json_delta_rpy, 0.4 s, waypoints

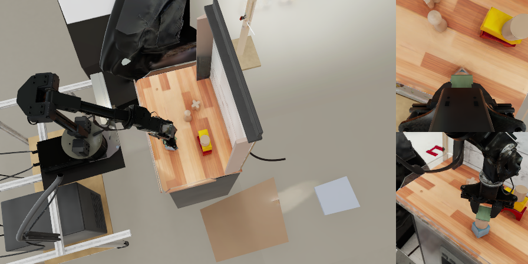R 233 -55 88, 16 6 -99, 39 -92 1, 28. Camera 237 -371 1095, 8 29 -95, 96 -27 0

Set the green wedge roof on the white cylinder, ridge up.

{"arm": {"position": {"x": 0.3, "y": 1.3, "z": -6.8}, "rotation": {"roll": 0.0, "pitch": -0.1, "yaw": 0.3}, "grip": 0.30}}
